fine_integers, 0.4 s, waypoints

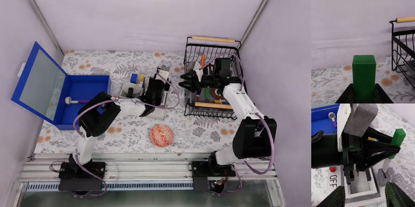R 349 -151 248, 33 85 -42, 93 -37 -1, 37. L 439 -64 203, 97 -22 -7, -23 -97 -7, 16. Camera -165 8 937, 50 -4 -87, -2 -100 4
34949,-15131,24844,-18473,-12426,-11755,3715,43851,-6443,20261,21975,-3339,20698,1645

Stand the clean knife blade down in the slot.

34934,-15140,24836,-18490,-12411,-11740,3792,43901,-6066,20245,21284,-2374,21082,60
